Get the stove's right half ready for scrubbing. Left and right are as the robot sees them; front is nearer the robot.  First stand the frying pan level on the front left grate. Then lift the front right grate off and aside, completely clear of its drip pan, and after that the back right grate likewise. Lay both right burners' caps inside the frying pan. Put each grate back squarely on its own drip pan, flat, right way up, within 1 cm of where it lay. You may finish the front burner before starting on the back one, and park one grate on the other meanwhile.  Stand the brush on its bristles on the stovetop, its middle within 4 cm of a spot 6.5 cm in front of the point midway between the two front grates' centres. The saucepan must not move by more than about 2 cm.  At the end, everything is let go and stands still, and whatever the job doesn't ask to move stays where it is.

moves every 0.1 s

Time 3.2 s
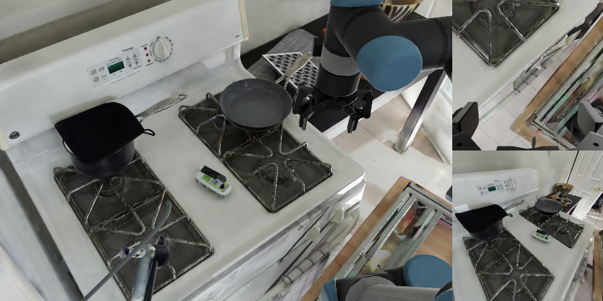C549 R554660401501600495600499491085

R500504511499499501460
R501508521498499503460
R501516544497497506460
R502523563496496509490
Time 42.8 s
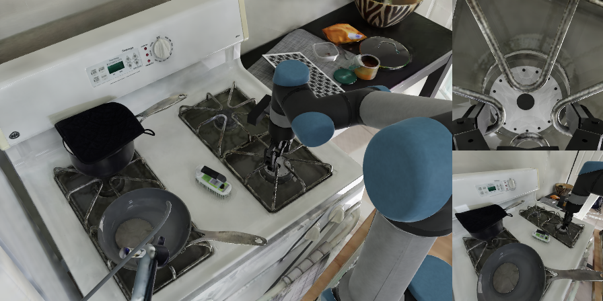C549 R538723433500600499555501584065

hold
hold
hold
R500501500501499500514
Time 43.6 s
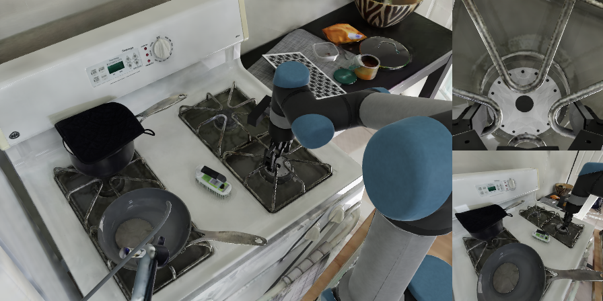C549 R538724433500600500554500584071

R500504500
R500503499
R500502499
hold
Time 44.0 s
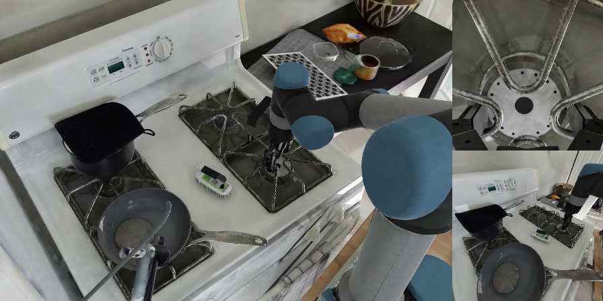C549 R538725433500600501554500584070

hold
hold
R500489499499500499515
R500477499499500499515
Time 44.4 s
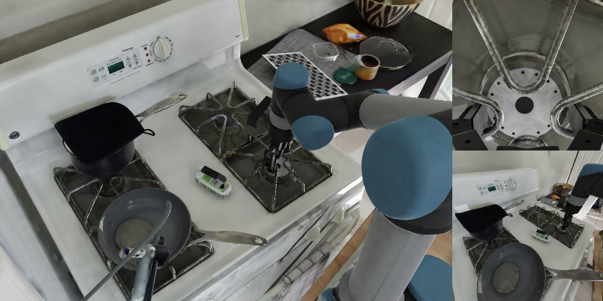C549 R538724433500600500554500584070

R498460503500500500515
R495446506500500500515
R484448521501499500506
R473454535
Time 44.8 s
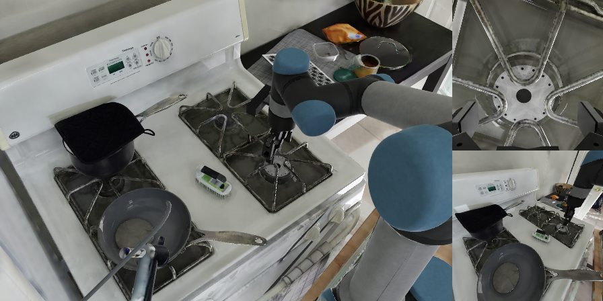C549 R537715435500600500554500584085

R458465554501498500500
R445475570500497500500
R438482579500497500500
R435487583500496500500
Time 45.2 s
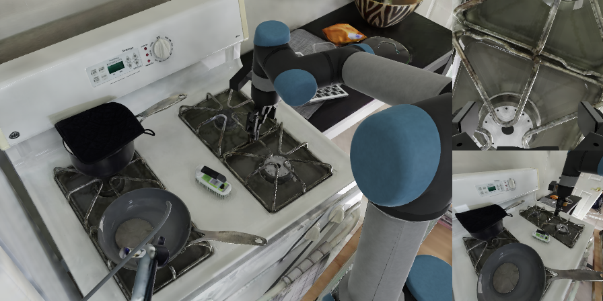C549 R526708450500600500553500585085

R438490578500497500500
R442491572500497500500
R450493562
R457494553
